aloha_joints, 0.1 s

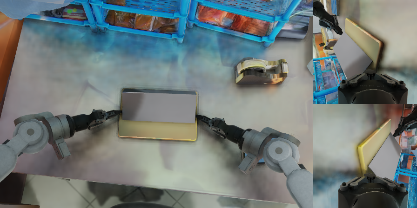R joints -53 30 -14 99 -55 30 -3, 452 -130 21, 42 77 -47, 13 47 88, 0. L joints 69 -30 -1 -105 55 -26 7, 439 122 24, 45 -75 -49, -16 48 -87, 0. Camera 153 -28 1119, 29 3 -96, 11 -99 0
[1.209, -0.518, -0.009, -1.836, 0.959, -0.454, 0.129, 0.00, -0.917, 0.531, -0.251, 1.730, -0.967, 0.519, -0.044, 0.00]

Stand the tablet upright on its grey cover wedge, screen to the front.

[1.180, -0.511, -0.021, -1.859, 0.770, -0.475, 0.255, 0.00, -0.886, 0.535, -0.243, 1.760, -0.770, 0.548, -0.187, 0.00]
